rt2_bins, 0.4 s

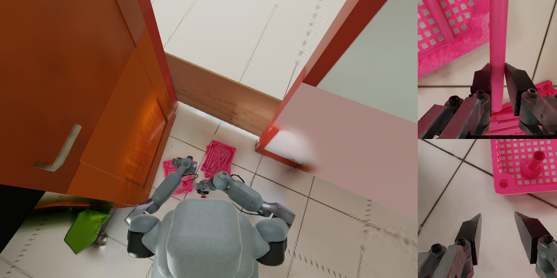R 238 75 89, -8 49 -87, 98 18 1, 36. L 432 144 94, 34 3 -94, 93 -18 33, 15. Camera 72 -5 1491, 36 2 -93, 5 -100 0

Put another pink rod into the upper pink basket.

0 112 96 126 129 128 128 161 133 84 133 129 108 71 255
